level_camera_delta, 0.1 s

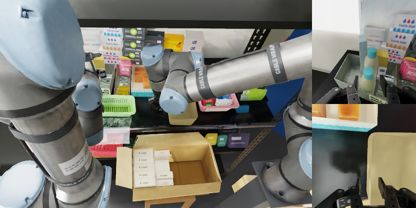R 92 685 518, 27 96 2, 96 -27 6, 40. L -244 552 587, -29 50 82, 94 0 33, 47. Camera 725, 4 78 62, 100 -6 0

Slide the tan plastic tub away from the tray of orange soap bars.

R501505500500500499460 L500500500500500500499
